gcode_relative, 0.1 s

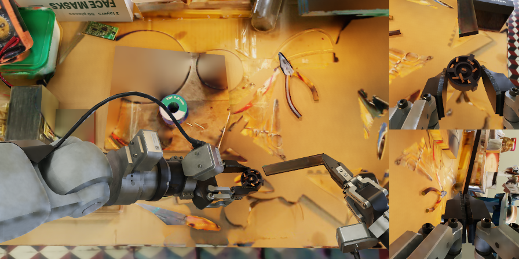R 475 -182 124, 79 52 -32, 28 16 95, 5. L 445 -56 104, 8 -78 -62, -93 -28 24, 34. Camera 320 -16 845, 28 6 -96, 1 -100 -6

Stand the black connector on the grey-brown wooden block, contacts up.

T1 G91 G1 X-0.7 Y3.3 Z-6.6 A-0.9 B2.0 C0.6 S0.0
T2 G91 G1 X0.2 Y16.0 Z-2.1 A0.5 B-0.9 C1.4 S0.0
